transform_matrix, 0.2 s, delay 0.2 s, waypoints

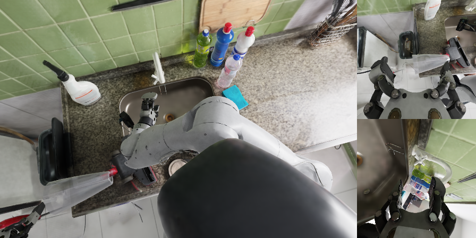R 483 -55 243, 67 -63 -38, 47 -3 88, 70. L 356 438 403, 73 -31 -61, -40 -92 -1, 121. Camera 191 17 956, 23 -15 -96, -56 -83 0
right matrix: 0.572 0.467 0.674 0.483 0.772 -0.031 -0.634 -0.055 -0.276 0.883 -0.379 0.243; gripper: 0.070
left matrix: 0.555 -0.399 0.730 0.356 -0.253 -0.917 -0.310 0.438 0.793 -0.013 -0.609 0.403; gripper: 0.121

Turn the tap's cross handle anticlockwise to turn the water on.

right matrix: 0.596 0.410 0.690 0.541 0.757 0.000 -0.654 -0.093 -0.268 0.912 -0.310 0.230; gripper: 0.069
